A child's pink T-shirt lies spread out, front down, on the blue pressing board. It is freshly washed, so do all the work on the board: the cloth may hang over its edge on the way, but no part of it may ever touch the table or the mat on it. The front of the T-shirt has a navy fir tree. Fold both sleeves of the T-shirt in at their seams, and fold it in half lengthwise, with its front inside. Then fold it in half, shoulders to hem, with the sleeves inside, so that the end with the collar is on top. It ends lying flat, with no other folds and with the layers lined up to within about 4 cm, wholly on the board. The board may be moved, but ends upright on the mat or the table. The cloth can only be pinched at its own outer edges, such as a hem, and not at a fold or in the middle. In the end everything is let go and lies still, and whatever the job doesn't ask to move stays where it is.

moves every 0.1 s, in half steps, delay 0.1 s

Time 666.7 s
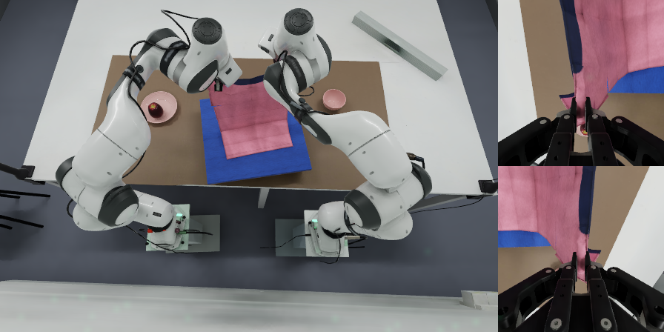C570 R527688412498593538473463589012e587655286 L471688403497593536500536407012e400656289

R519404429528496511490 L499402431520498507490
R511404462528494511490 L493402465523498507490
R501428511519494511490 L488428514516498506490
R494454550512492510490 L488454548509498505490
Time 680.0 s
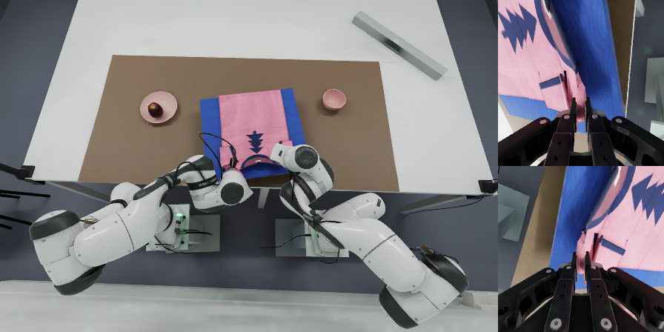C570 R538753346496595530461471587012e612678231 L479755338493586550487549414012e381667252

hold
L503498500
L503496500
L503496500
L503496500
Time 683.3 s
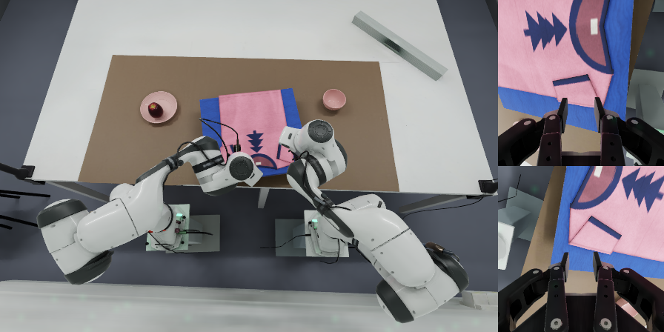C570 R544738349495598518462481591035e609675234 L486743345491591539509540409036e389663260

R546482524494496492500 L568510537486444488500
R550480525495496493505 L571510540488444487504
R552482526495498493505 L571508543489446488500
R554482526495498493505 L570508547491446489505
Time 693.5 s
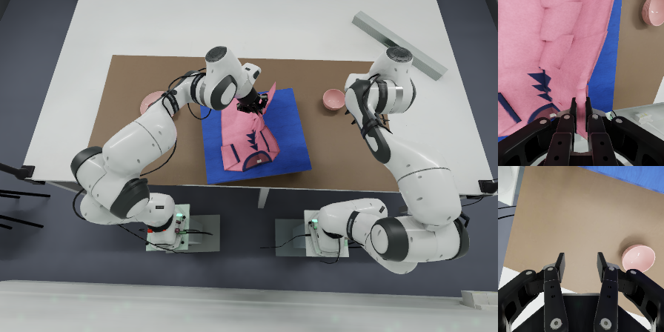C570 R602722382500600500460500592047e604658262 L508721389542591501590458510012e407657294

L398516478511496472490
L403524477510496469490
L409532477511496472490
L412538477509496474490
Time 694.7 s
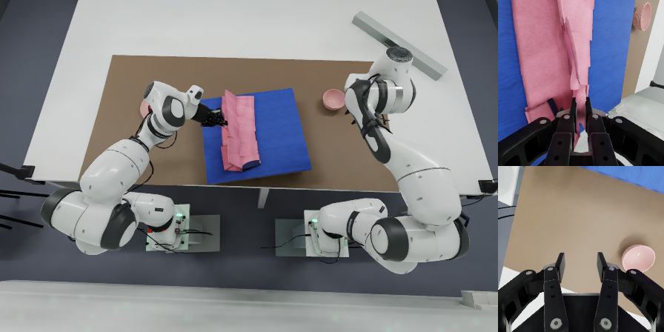C570 R602722382500600500460500592047e604658262 L472740386569573504572431509012e397658272

L453564484510496479490
L459560486507496480490
L471546491506494484490
L478540495506494487490
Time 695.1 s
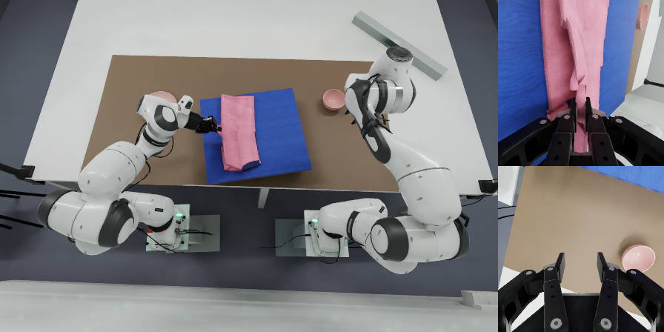C570 R602722382500600500460500592047e604658262 L464750383574566506566425507012e396658273

L483536498506496487490
L484534500506496487490
L487530502505496488490
L487526502503496490490
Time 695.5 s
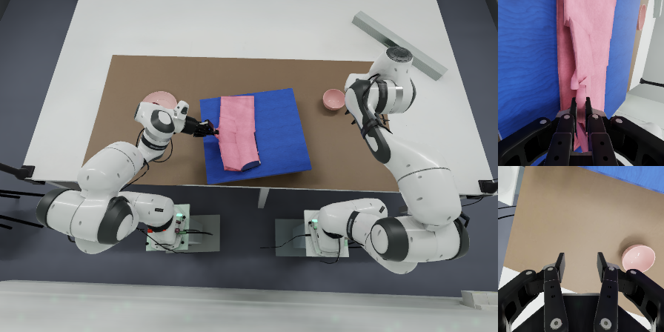C570 R602722382500600500460500592047e604658262 L461755382577563507563422507012e395658274

L490520502503496490490
L490518502503496490490
L492518501503496490490
L490518499503496490490
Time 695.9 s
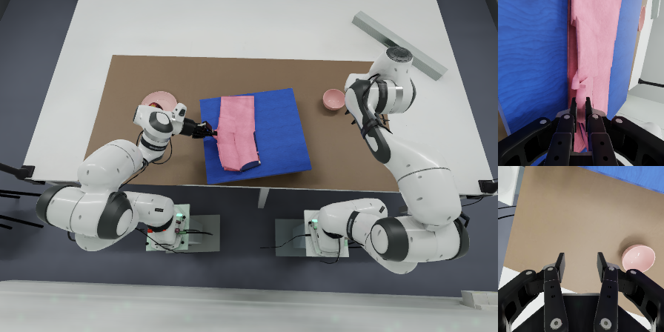C570 R602722382500600500460500592047e604658262 L459758383579561507561421507012e395657277

L491516498503496490490
L496510499505498491490
L498506499504498493490
L500504500502498494490
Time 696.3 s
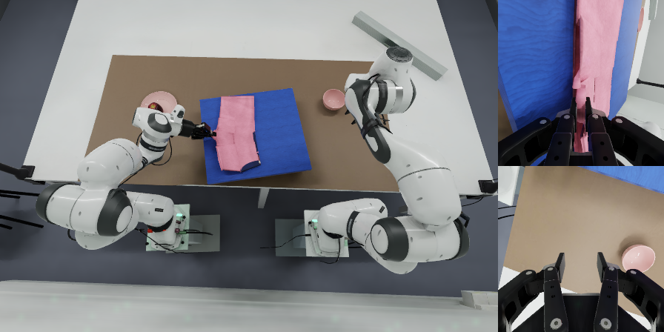C570 R602722382500600500460500592047e604658262 L458760383580560508559420507012e394657278

L500504500502496494490
L500504500502496494490
L500504500502498494490
hold
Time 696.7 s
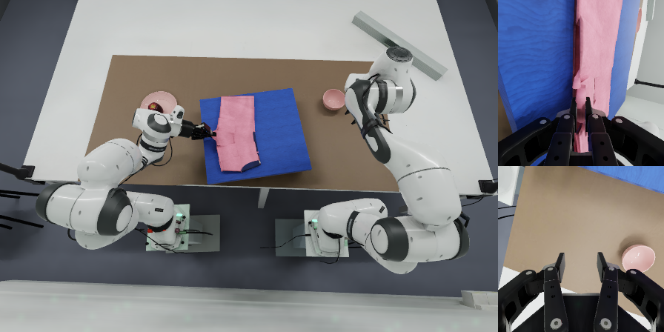C570 R602722382500600500460500592047e604658262 L458760383581558508558419507012e394657278

hold
hold
hold
hold
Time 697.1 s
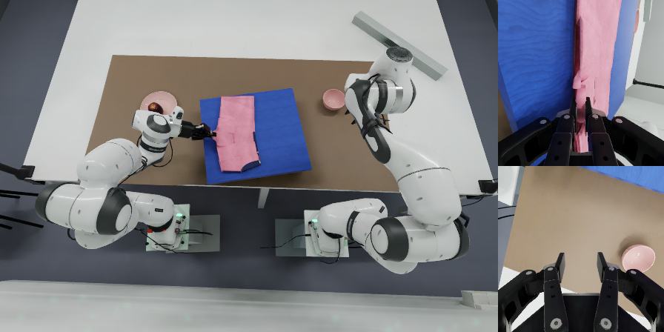C570 R602722382500600500460500592047e604658262 L458760383582557509556418506012e394657279

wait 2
L500500500502500501520
L500500500502500501520
L500500500500500500520
L500500500499498502510
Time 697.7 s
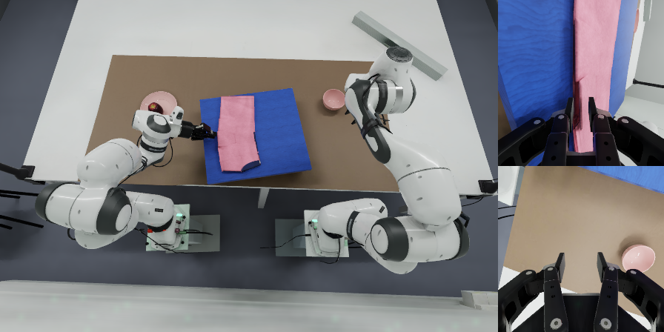C570 R602722382500600500460500592047e604658262 L458760383582557509557418506027e394657279

hold
hold
hold
hold
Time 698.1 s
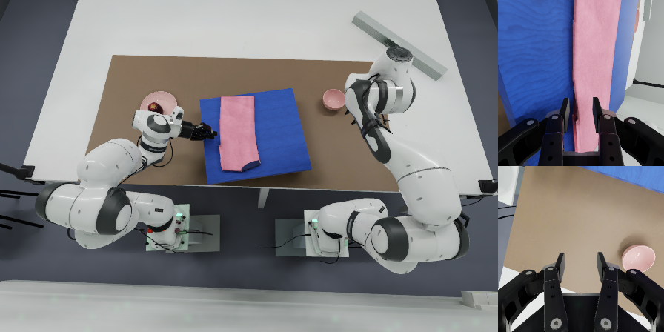C570 R602722382500600500460500592047e604658262 L458760383582557509557418506032e394657279

hold
hold
hold
L495462490499500510500
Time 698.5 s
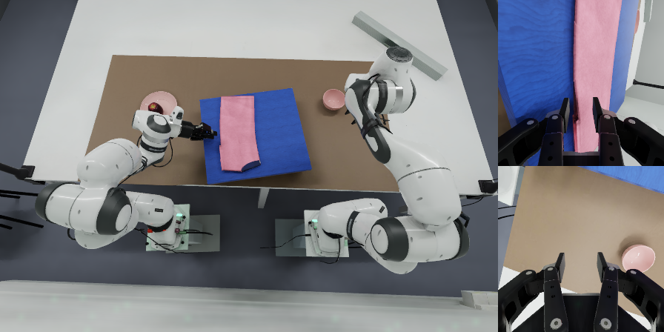C570 R602722382500600500460500592047e604658262 L458760383582557509557418507032e394657278

L490424481498500517500
L498422472505510525505
L507428464512520526505
L515452458515532529506
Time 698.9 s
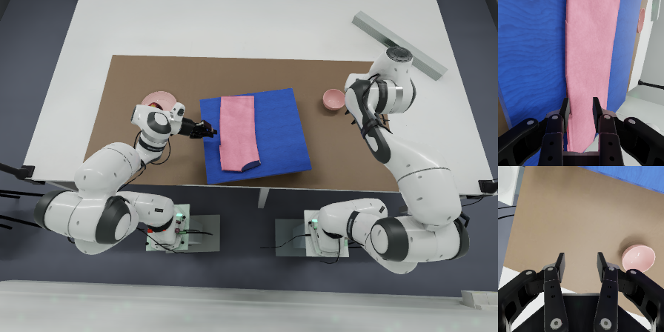C570 R602722382500600500460500592047e604658262 L458754382577563508563422507034e394658273

L517476456516538530500
L518488460515542531500
L520492464515544531500
L523492464515546531500
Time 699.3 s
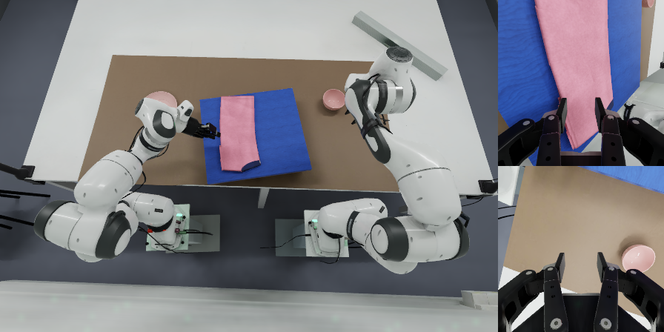C570 R602722382500600500460500592047e604658262 L463750376568573502572432488037e394660266

L526492464515548531500
L527494463515548531500
L528498461515548531500
L528500461515548531505
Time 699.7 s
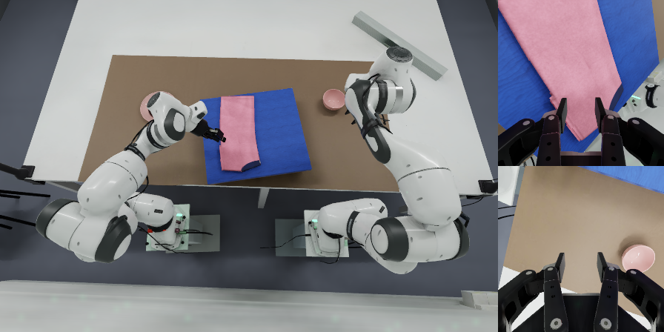C570 R602722382500600500460500592047e604658262 L468750370557582495577445467037e395660265

L530502462514548533505
L529502464515550534506
L529502467515550534500
L529504469512548535500
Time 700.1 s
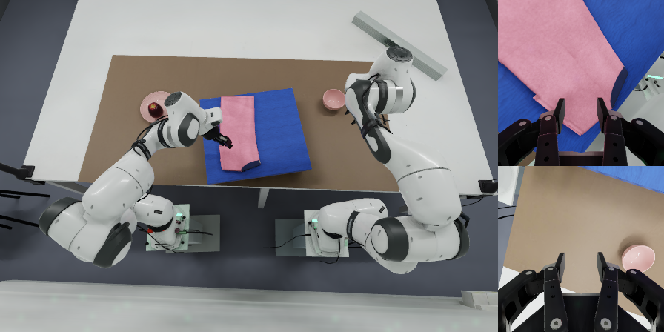C570 R602722382500600500460500592047e604658262 L475749364542590493574461446043e396661264

L526506473512548535500
L524508476511548533500
L522508477510548535500
L520508480511548536505
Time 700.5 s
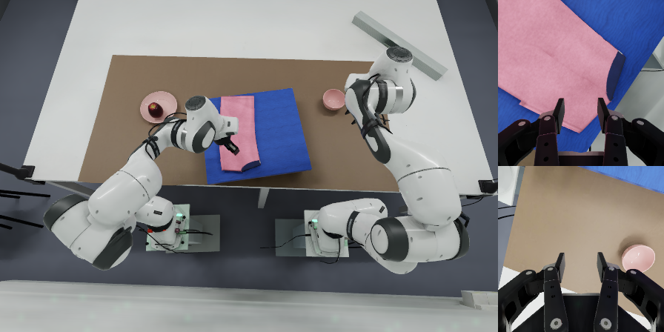C570 R602722382500600500460500592047e604658262 L481750358526596494565478427044e398661265

L517506483511548536505
L517506486511548536505
L513506488511548536500
L519512484506534526500
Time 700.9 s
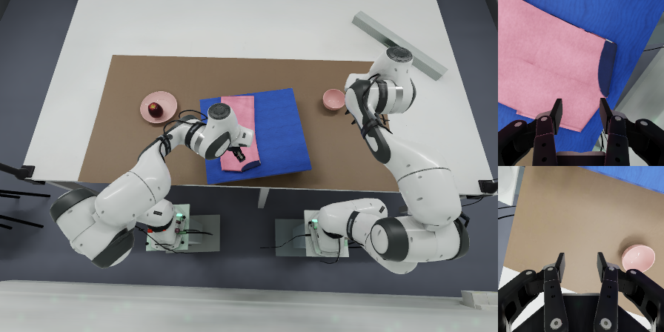C570 R602722382500600500460500592047e604658262 L486751353510599499549494413049e400660267

L521516481500522518500
L519518484498512514500
L505512497498506511500
L503516503499502510500
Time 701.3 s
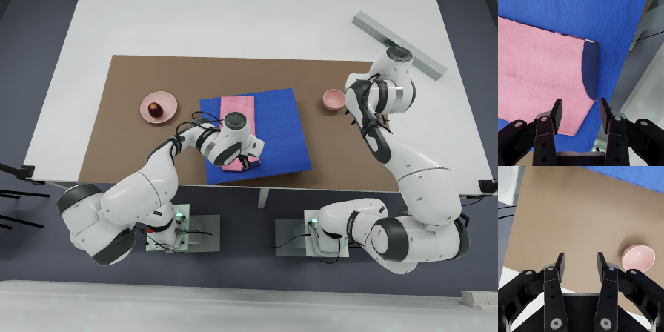C570 R602722382500600500460500592047e604658262 L492753347504600500539499408049e402659269

L499518507499500507500
L499520507499500507500
L498522509499500507500
L498524509501500508500
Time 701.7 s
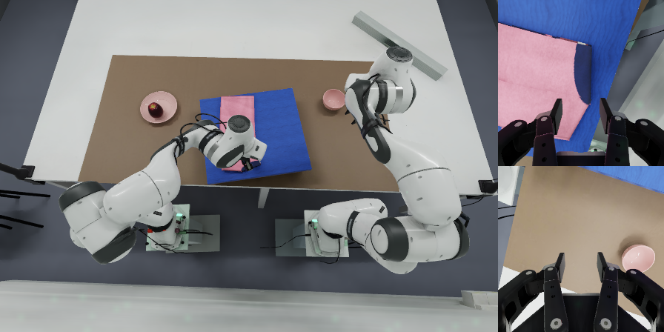C570 R602722382500600500460500592047e604658262 L494755346504600500539498408049e403659271

L495524509501500508500
L495524509501500508500
L492522512502500507500
L488516514502500507500
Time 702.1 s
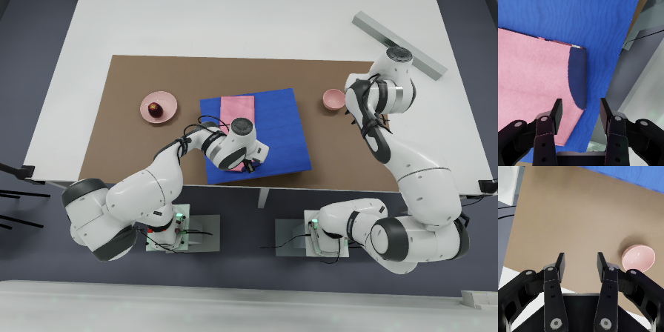C570 R602722382500600500460500592047e604658262 L496757344503600499539498408049e403659272

L486514517502500507500
L483510517502500507500
L483510517502500507500
L483510517502500507500
L481510516502500507500
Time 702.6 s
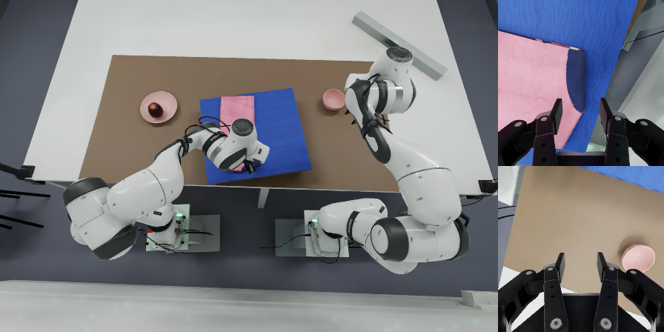C570 R602722382500600500460500592047e604658262 L496758344503600499539498408049e403659273

L485508514502500507500
L490506512
L493502508
L498498506
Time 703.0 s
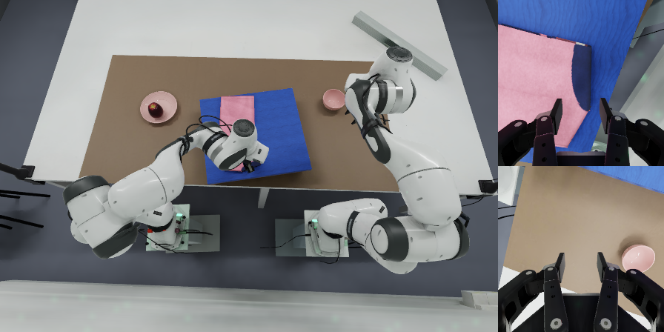C570 R602722382500600500460500592047e604658262 L494759345500600500539500408049e404658274

L500496503
L502494501
L503496500
L503496500
L503496500
L501496498
hold
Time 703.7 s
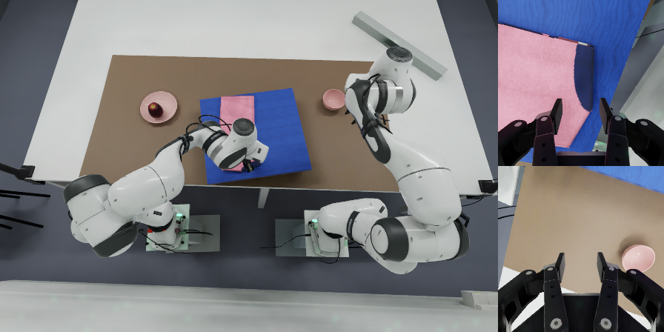C570 R602722382500600500460500592047e604658262 L494759346500600500539500408049e404658275

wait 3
L499514492499506502500
L499526486499510502500
L499530483499512502500
L499536486498512499500
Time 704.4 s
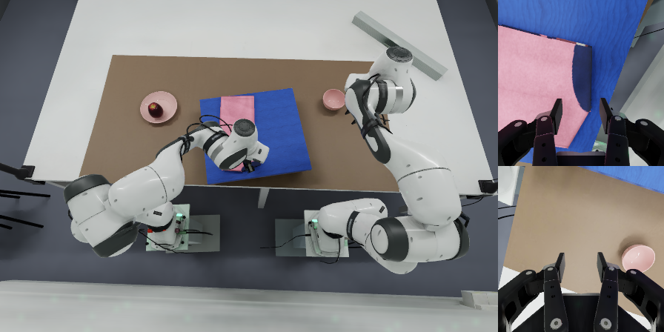C570 R602722382500600500460500592047e604658262 L494760345500600500538500407049e404658275

L499538492498510499500
L500538494500508497500
L498530496500506497500
L500528497500506497500
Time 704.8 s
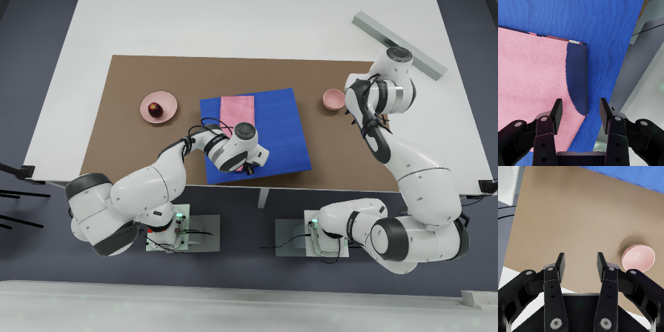C570 R602722382500600500460500592047e604658262 L494763344500600500535500406049e404658275

L500528497
L500530497
L500530497
L498526499500504500460
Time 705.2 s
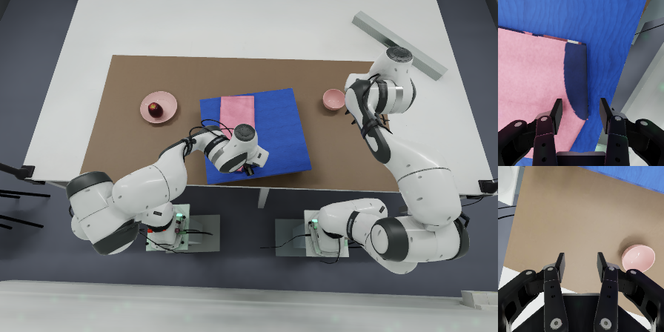C570 R602722382500600500460500592047e604658262 L494766344500600500535500406049e405658276

L498520499500504500460
L500516500501504498460
L500512500501504498470
L499514502501504498485
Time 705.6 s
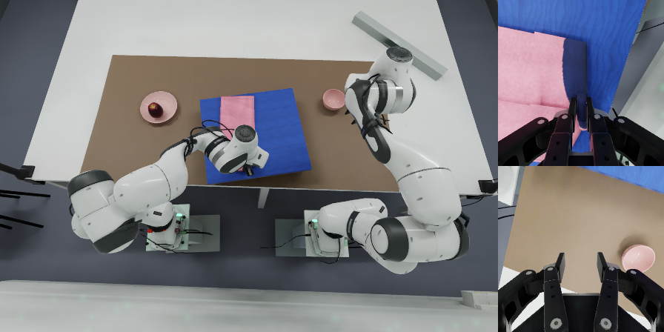C570 R602722382500600500460500592047e604658262 L494767344500600500534500406013e405658277

L497514500501502498489
L497514500500502500489
L495514496500502500489
L495512496
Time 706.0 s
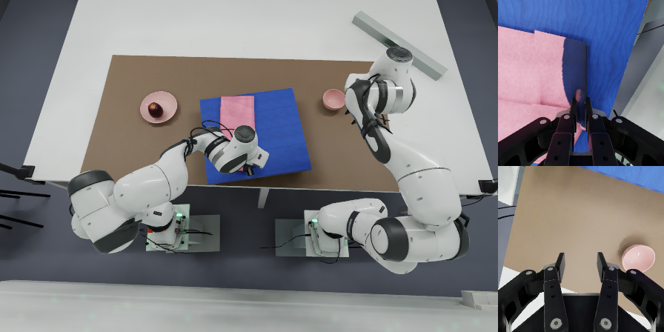C570 R602722382500600500460500592047e604658262 L495767344500600501534501406012e405658277

L494512495
L494512495
L494512495
L494512495
L494512495
L493512496
L493512496
L493512496
L493512496
L493512496
L494512495
L494490482
L496466468
L500450448
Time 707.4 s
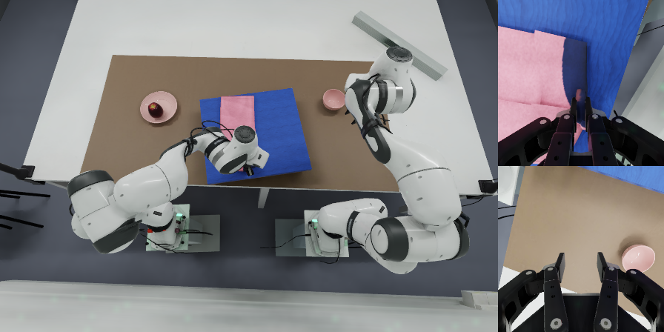C570 R602722382500600500460500592047e604658262 L495767344501600501534501406012e405658277

L502432433497498500490
L504424425
L505420420500494497490
L502432430500494497490
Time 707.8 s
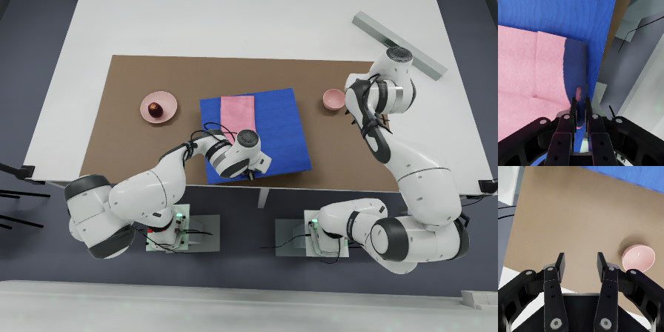C570 R602722382500600500460500592047e604658262 L496762336499600500532500405012e403658273

L499444443500494497490
L498456456498494496490
L499464465497494497490
L499468467497494497490
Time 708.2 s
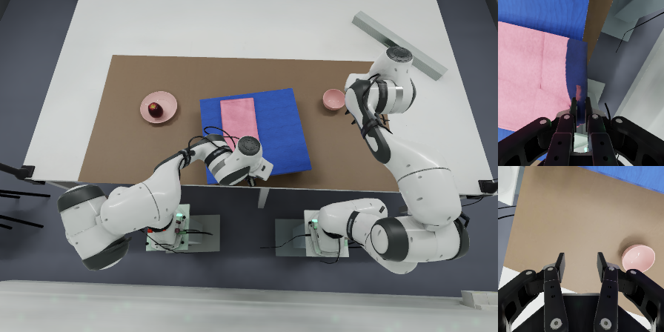C570 R602722382500600500460500592047e604658262 L497757330499600502532502405012e400660267

L500468466495494496490
L500466463495494496490
L499466467495496496490
L498468472497496497490
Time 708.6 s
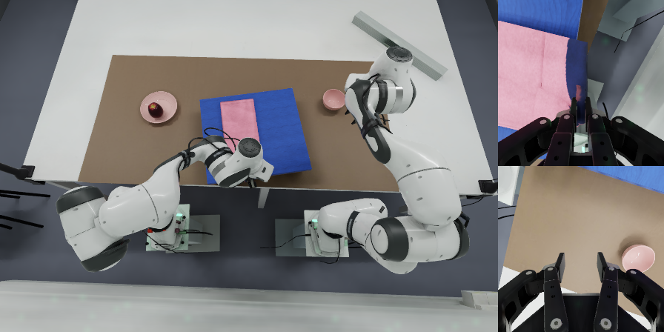C570 R602722382500600500460500592047e604658262 L498756328499600501532502405012e399660267

L497470476497494497490
L497474479497494497490
L496474480497494497490
L496474480497496497490
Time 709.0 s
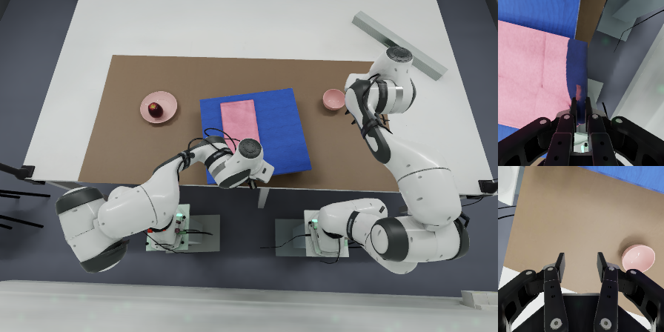C570 R602722382500600500460500592047e604658262 L498755327499600501532501405012e398660266

L496476483
L496484489
L497492495
hold
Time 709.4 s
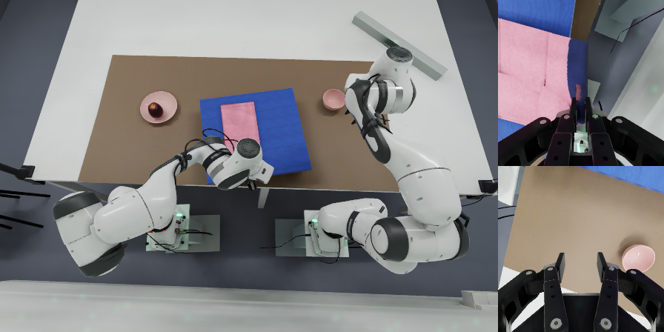C570 R602722382500600500460500592047e604658262 L497752324500600500534500406012e397661263

L499506502
L500508503
L500508503
L500508503
L500508503
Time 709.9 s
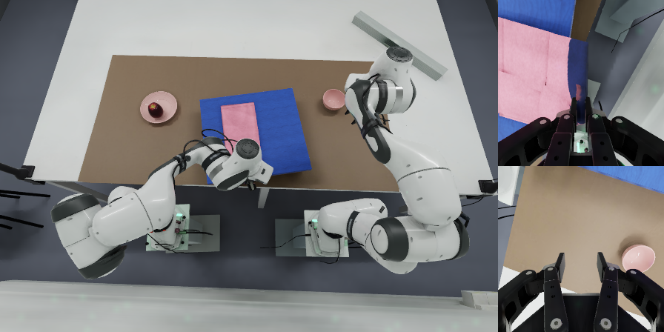C570 R602722382500600500460500592047e604658262 L497751324500600501534501406012e397661262

L503506503
L504504501
L506502502
L506502502
L506502502
L506502502
L506502502
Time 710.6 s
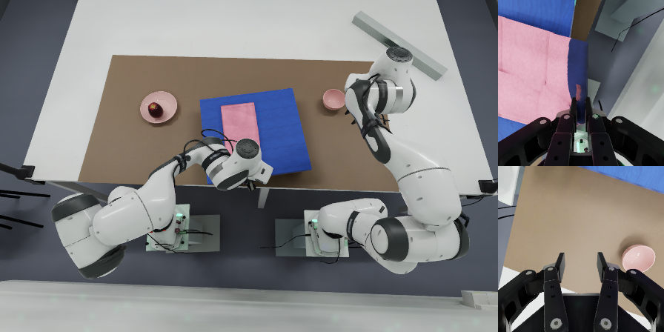C570 R602722382500600500460500592047e604658262 L497752324499600500534500406012e397661262

L504500501
hold
hold
hold
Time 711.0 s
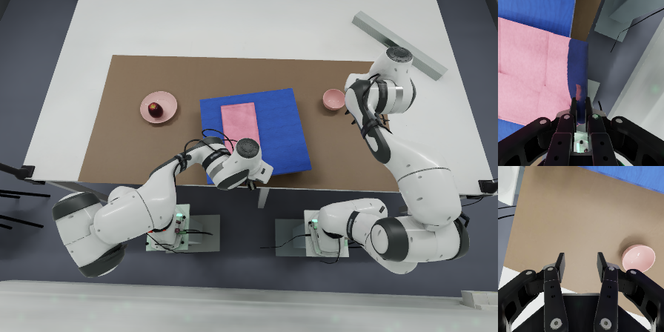C570 R602722382500600500460500592047e604658262 L497753325500600500534500406012e397661263

hold
L503468527498502499490
L504438554496506499490
L502414581496508499490
L497404595493508502490
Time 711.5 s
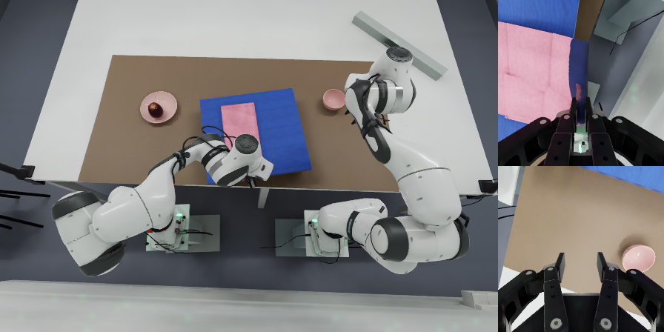C570 R602722382500600500460500592047e604658262 L498748328502600499532499405012e397661265

L493410600493508505490
L493418597492510506490
L490426594489510506490
L488430593489510506490
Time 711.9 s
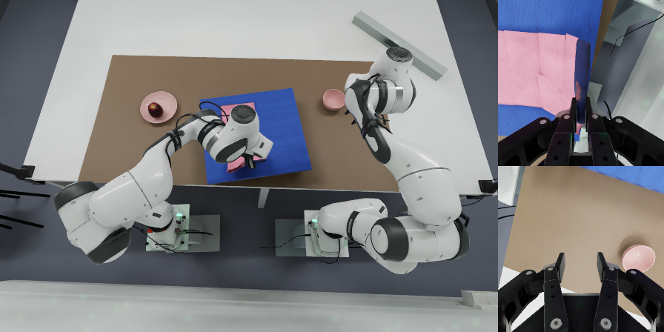C570 R602722382500600500460500592047e604658262 L498734342504600496528495404012e400658272

L487434595489510506490
L484436595490508505490
L484442595490510505490
L484448595490510505490
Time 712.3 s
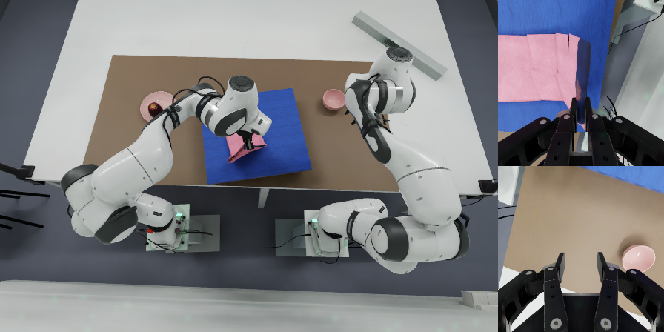C570 R602722382500600500460500592047e604658262 L496725355504599491524490403012e403657283

L487464568493508505490
L488470569493508505490
L485470572493508505490
L482468582493510505490
